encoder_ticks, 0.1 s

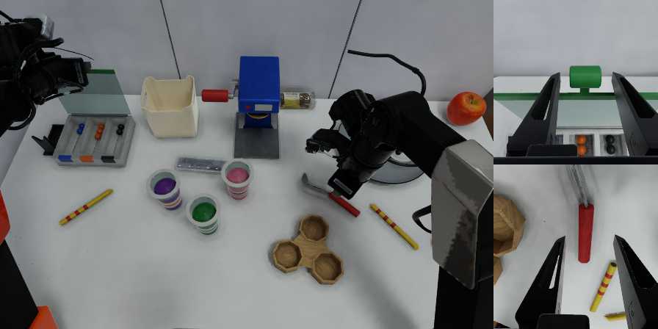R joints 21 126 -110 71 2 -30, 353 -191 62, 5 5 -100, 78 -63 0, 39. L joints 6 123 -103 10 -6 3, 571 386 181, 86 1 -51, 1 -100 0, 45. Camera 56 0 656, 50 2 -86, 3 -100 0
2282,3477,793,2857,2074,1705,39,2119,3444,871,2161,1982,2081,45

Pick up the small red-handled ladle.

2282,3477,793,2857,2074,1705,39,2123,3419,895,2155,1981,2083,45
